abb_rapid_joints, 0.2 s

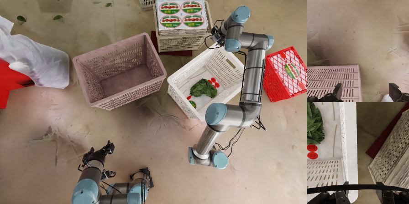R joints 62 -52 39 -93 -92 -313, 778 -561 363, 22 -16 -96, 95 28 17, 55. L joints 73 -126 113 -103 -81 -16, 372 361 420, 46 2 -89, -3 100 1, 88. Camera 354 81 1186, 19 -9 -98, -35 -94 2
T_ROB_R: MoveAbsJ [62.4,-51.7,39.4,-93.1,-92.3,-312.9], vmax, fine, tool0;
T_ROB_R: g_MoveTo 54.6;
T_ROB_L: MoveAbsJ [72.8,-126.1,112.8,-102.7,-81.3,-16.4], vmax, fine, tool0;
T_ROB_L: g_MoveTo 87.6;

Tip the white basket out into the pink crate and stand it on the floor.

T_ROB_R: MoveAbsJ [61.6,-51.7,38.8,-90.5,-92.1,-315.2], vmax, fine, tool0;
T_ROB_R: g_MoveTo 54.2;
